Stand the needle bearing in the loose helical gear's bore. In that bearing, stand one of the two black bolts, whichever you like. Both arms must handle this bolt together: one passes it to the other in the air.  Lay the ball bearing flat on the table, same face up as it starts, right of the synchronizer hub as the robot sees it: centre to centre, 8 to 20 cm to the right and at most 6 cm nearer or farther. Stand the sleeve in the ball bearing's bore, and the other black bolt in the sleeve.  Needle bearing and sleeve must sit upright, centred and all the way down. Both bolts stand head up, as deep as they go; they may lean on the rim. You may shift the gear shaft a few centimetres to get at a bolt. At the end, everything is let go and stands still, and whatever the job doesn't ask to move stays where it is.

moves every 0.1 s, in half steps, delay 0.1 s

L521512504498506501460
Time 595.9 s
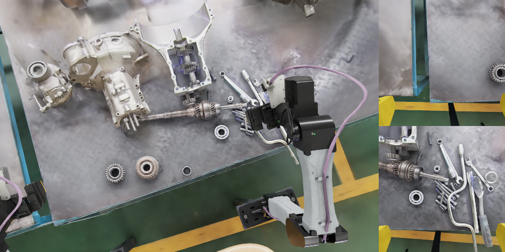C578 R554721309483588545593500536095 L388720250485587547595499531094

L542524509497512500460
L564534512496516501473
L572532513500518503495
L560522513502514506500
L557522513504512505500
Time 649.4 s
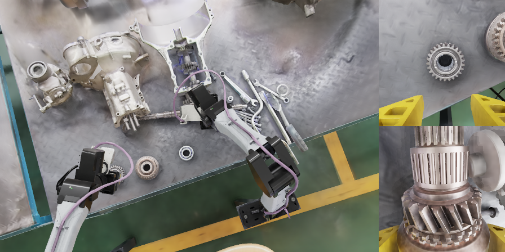C578 R515790324497595532490468594068 L434767263503598522599500485042

R509494466492508499490
R509494466492506499490
R510494467490506497490
R510494467489504498490
R510494467489504498490
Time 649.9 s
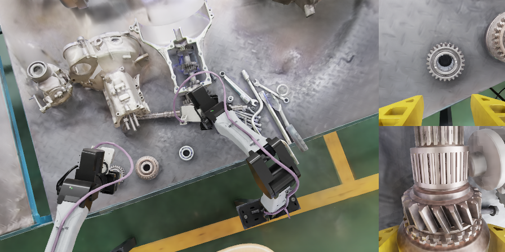C578 R515790324497594534491466594068 L434767263503598522599500485042

R510494467489504498490
R510494467489504498490
R508494471489502498490
R506494475490500497490
R504494482493498498490
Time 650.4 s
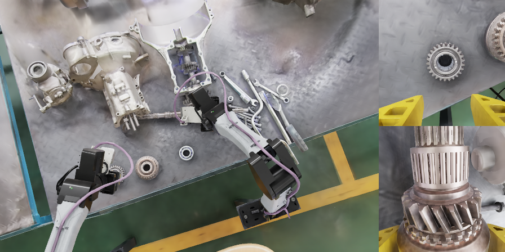C578 R516790322498595532495468595068 L434767263503598522599500485042

R502494486494496499490
R500494490496496498490
R499494496
R497494502
R496494505504496499490
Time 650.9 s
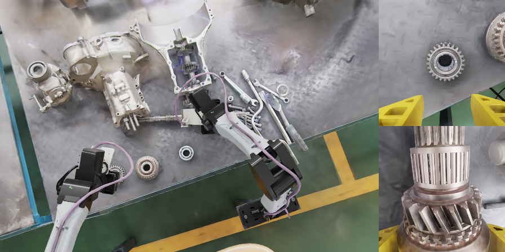C578 R517790319499596527495473596068 L434767263503598522599500485042

R496494508504496499490
R494494509506496501490
R496494508504496499490
R496494508
R497494510
R496494511
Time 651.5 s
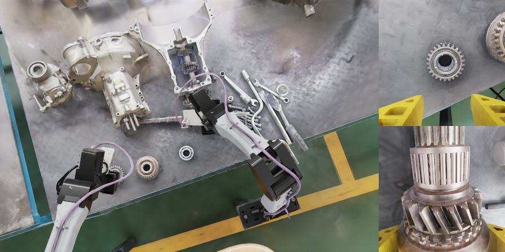C578 R517790318499596527494473596068 L434767263503598522599500485042

R496494511
R496494511
R496500511
R494506509
R494510509
R496510508
R498510507
R498508507504500502519
R498506507504500502519
R498506507502502503514
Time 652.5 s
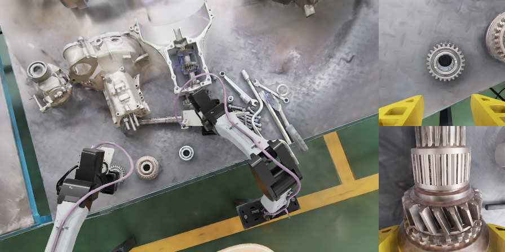C578 R516790318498596528490472596085 L434767263503598522599500485042

R502508506501506502500
R506510505500508500500
R506510505498508501500
R506510505500510503500
R506510505500510503500
R506510505500508503500
R505510504498508501500
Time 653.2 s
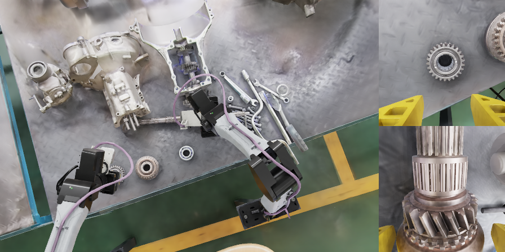C578 R516790319497596529490471595086 L434767263503598522599500485042

R504512499
R506512498
R506512498
R506512498
R505512496
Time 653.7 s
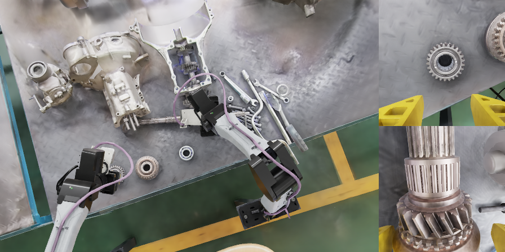C578 R516790319497596529493471595086 L434767263503598522599500485042

R504512495
R504510495
R502506496
hold
hold
